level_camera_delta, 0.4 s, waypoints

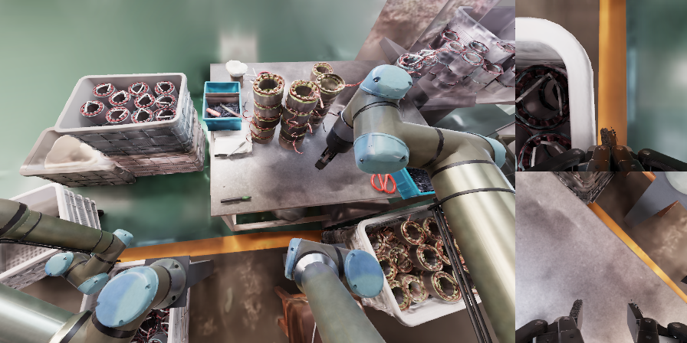R 253 512 287, 1 100 1, -65 1 -76, 48. L -683 1056 -38, 0 100 0, -10 0 100, 0. Camera 1496, 5 90 43, 100 -5 0

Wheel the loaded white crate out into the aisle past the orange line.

R500500500500500500501 L499501484500498500500
